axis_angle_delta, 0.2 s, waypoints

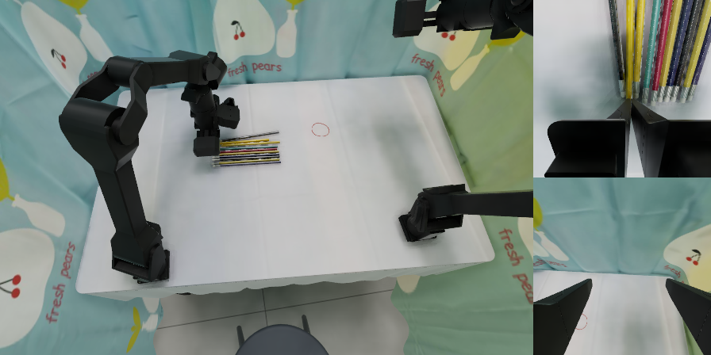R 350 -314 303, 79 -2 -62, -2 -100 0, 86. L 320 164 19, -4 2 -100, -100 6 4, 0. Camera -125 73 634, 45 -7 -89, -15 -99 0

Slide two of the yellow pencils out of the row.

right position: 0.0 0.0 0.0; rotation: 0.81 -0.25 0.53 0.1
left position: -0.9 -2.4 0.5; rotation: 0.96 -0.09 0.28 0.4
